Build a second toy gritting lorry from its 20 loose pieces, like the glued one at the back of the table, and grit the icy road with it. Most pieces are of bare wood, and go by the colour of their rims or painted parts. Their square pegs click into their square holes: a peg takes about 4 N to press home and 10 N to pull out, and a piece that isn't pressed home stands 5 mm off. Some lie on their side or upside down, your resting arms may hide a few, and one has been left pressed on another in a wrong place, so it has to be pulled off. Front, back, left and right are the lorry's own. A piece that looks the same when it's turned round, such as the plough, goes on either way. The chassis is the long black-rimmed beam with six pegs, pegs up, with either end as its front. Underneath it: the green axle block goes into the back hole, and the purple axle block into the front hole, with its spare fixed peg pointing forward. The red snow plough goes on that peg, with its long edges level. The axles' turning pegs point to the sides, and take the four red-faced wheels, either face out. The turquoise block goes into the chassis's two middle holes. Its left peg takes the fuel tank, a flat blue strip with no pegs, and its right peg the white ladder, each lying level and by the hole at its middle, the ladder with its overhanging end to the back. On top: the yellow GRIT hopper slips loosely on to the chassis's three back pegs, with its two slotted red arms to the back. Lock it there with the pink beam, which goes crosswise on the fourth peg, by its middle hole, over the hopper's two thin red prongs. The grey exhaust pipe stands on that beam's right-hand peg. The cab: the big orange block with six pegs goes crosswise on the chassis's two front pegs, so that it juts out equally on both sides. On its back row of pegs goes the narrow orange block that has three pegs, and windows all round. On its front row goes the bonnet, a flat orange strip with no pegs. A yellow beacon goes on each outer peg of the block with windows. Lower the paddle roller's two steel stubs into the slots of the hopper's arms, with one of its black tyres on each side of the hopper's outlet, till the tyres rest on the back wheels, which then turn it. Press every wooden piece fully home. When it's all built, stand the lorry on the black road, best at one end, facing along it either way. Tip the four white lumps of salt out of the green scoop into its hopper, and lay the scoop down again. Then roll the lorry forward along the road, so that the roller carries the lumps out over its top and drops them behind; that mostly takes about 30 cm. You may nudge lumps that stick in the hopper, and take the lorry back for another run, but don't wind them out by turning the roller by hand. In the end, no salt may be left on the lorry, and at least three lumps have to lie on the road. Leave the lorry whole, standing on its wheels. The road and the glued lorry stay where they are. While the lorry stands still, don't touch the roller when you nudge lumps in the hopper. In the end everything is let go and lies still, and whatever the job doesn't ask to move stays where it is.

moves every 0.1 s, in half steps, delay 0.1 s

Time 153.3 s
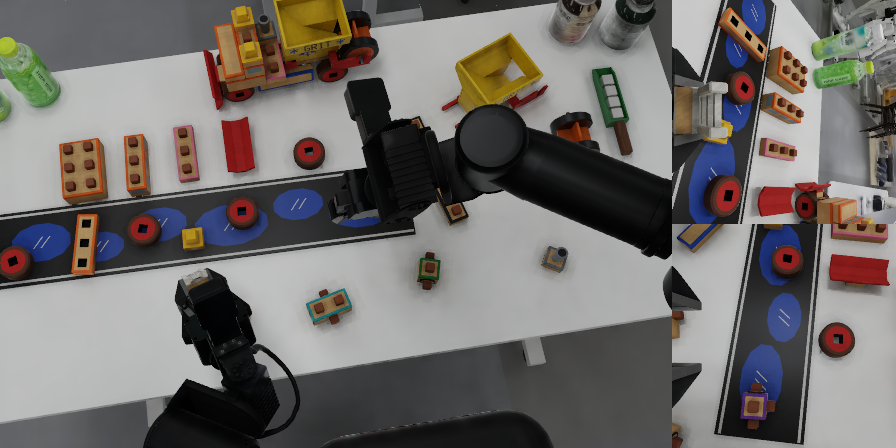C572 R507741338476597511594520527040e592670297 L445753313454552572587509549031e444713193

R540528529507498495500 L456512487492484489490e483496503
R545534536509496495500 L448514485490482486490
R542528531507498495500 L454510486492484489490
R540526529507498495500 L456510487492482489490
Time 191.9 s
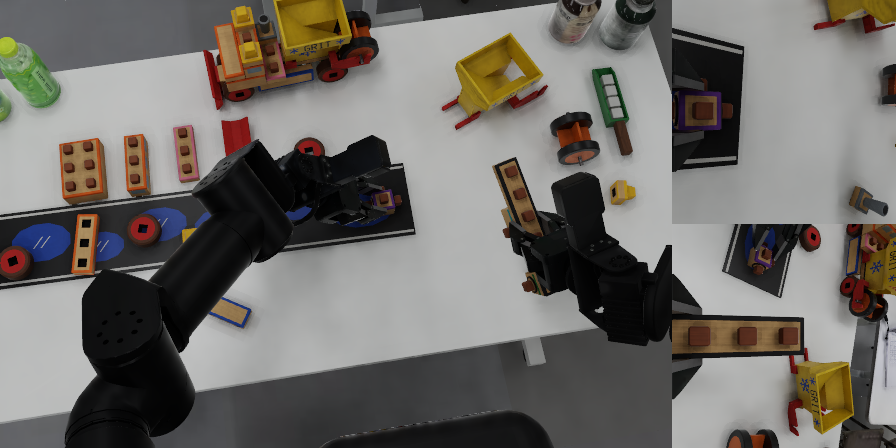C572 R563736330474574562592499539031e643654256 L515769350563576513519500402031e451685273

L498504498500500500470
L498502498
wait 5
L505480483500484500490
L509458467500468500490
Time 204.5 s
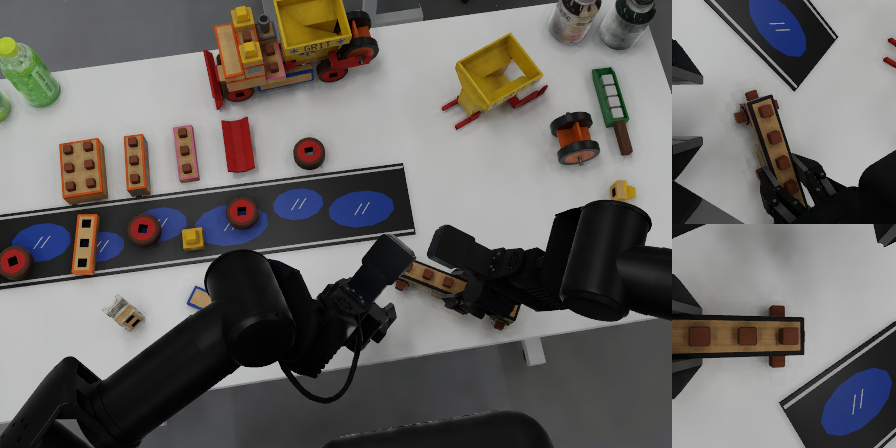C572 R542768315464592515538500593031e625670276 L512752307533587537575500434041e428698249

R501504496500500500507
R503506494
R501504494
R501502496
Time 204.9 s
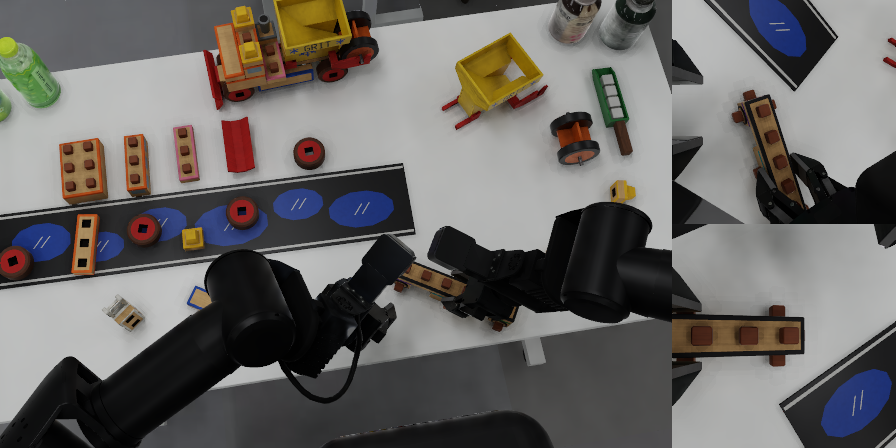C572 R543768314464592515538500593038e625671276 L512752307533587537575500434041e428698249

R498496500499498496500
R498488500497498493500
R493484505499500496500
R495484507501500496500
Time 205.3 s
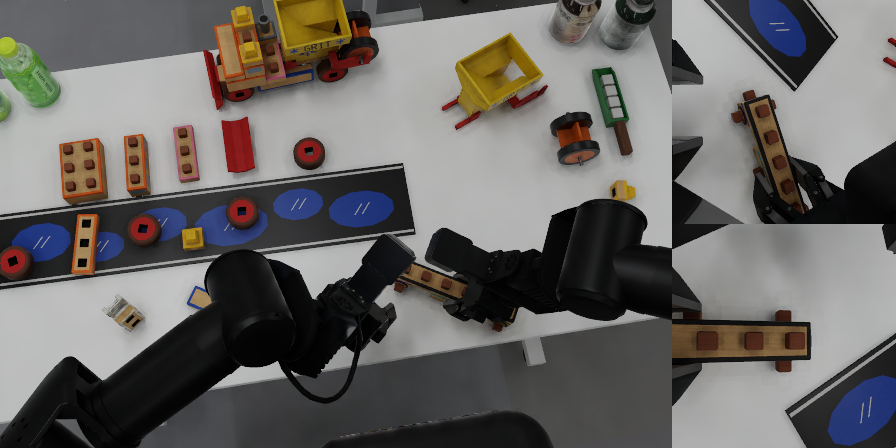C572 R543768313467594513537500593038e624670277 L512752307533587537575500434041e428698249

R495490505500500498461
R495492507502500500461
R495496505502500500469
R497496506502500500469
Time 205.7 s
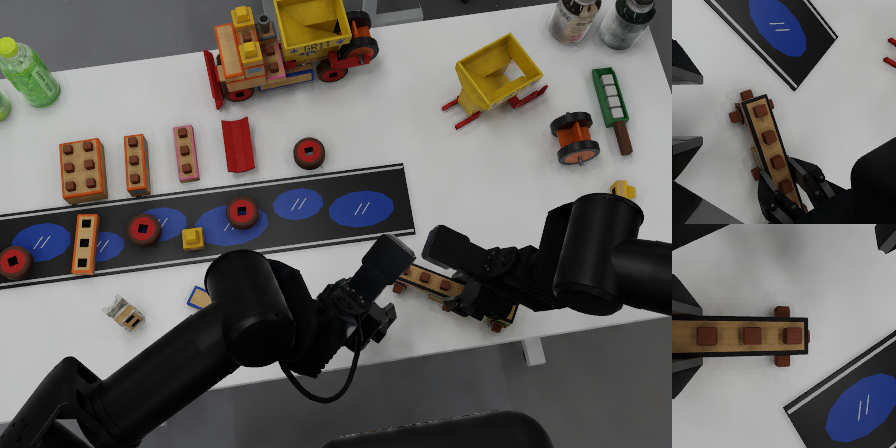C572 R543767314469594513537500593031e623670278 L512752307533587537575500434041e428698249

R495496503500500502469
R497496504
R497496504
R499498504
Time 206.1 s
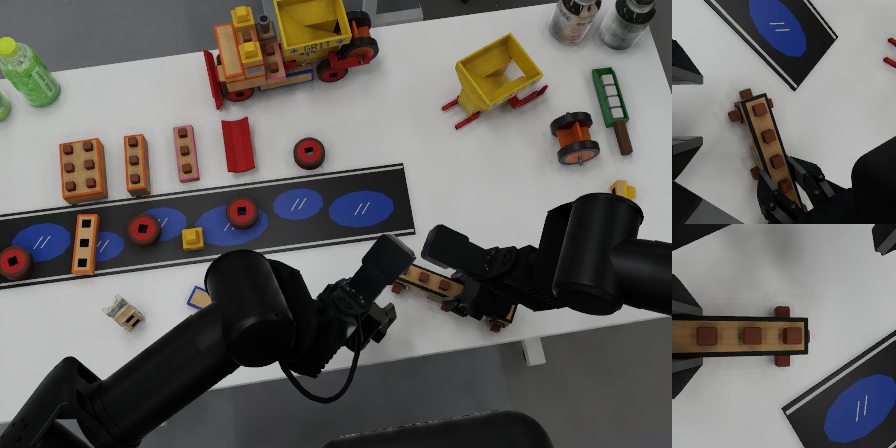C572 R542767314468594512537500593031e623670278 L512752307533587537575500434041e428698249

hold
hold
hold
R489482508491502505490 L469510501495496503511
R475464514480504509490 L441518502489490508511
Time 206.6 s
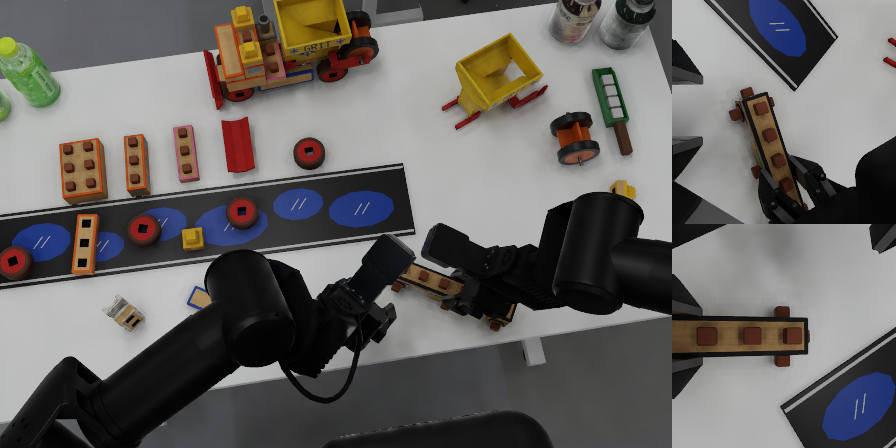C572 R542766313467594509538504592031e623670279 L511752307533587536575499434044e427698249

R470458523482504511490 L430522505486488510508
R470458523482504511490 L432522505487488508513
R470458519478506511490 L426522504486488510512e468474507
R472458522482506509490 L430520505486490510508e470472511
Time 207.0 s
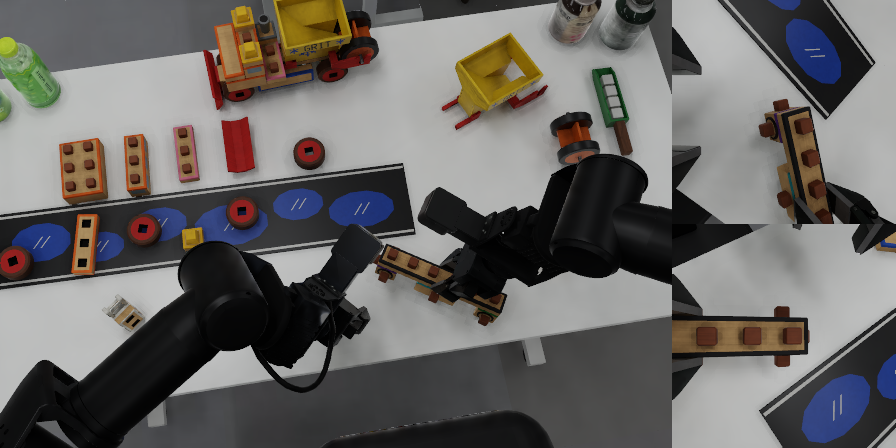C572 R536757317459591496540522589031e620668283 L498756307525592529580497440061e424696248

R472458522482504509490 L428522506488490512513
R468458519478504511490 L426524504486488512511
R470460521480506511490 L431522503486488510508
R472460522480506511490 L430520507487488508513e476472510
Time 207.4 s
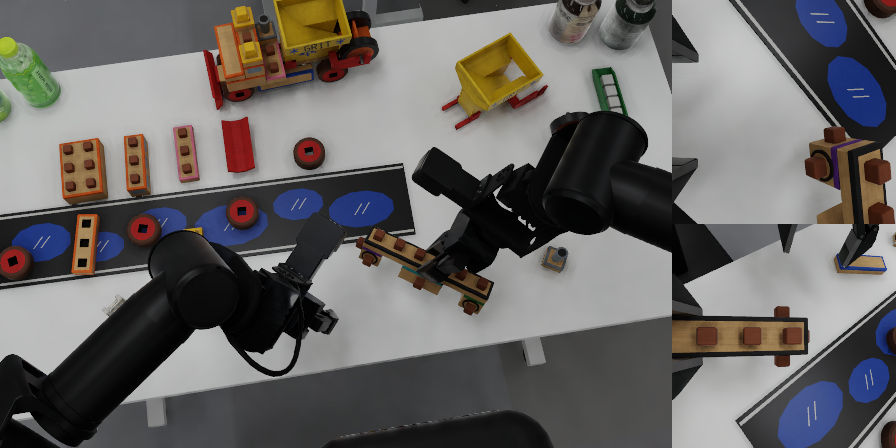C572 R530749321452586485541537583031e615666288 L485760308516596522585498447073e419691250

R470458519478506511490 L426520504486488510512e475466514
R470460519480504511490 L426520506488490512508
R470458519480504511490 L430520505488490510513
R471460517480506511490 L433520501486488510512
